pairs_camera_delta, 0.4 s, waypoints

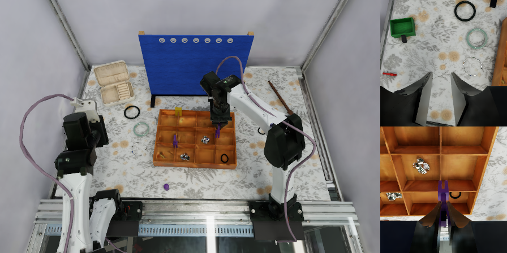R 114 -3 976, 3 34 94, 100 1 -3, 8. L -320 22 852, -13 -41 90, 99 -12 9, 29. Camera 981, 0 -50 -87

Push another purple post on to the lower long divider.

R: position x=-2 y=+7 z=-8 rotation rx=+4.2 ry=-0.3 rz=+1.7 grip=-8 | L: rotation rx=+0.0 ry=-0.1 rz=-0.1 grip=+1
